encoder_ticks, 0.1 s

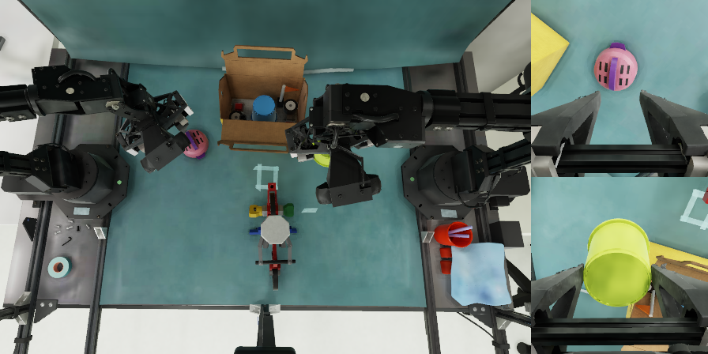R joints 0 3 -5 -7 102 -102, 30 -126 260, 12 -18 -98, -17 96 -20, 64. L joints 19 -21 38 -2 65 73, 78 211 167, 2 -14 -99, -58 81 -12, 38. Camera -152 -1 784, 21 0 -98, 0 -100 0
2045,2087,1989,1968,3209,884,64,2259,1810,2475,2027,2789,2881,38

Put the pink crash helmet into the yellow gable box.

1989,2131,1906,1978,3239,860,24,2273,1834,2485,2031,2772,2897,34
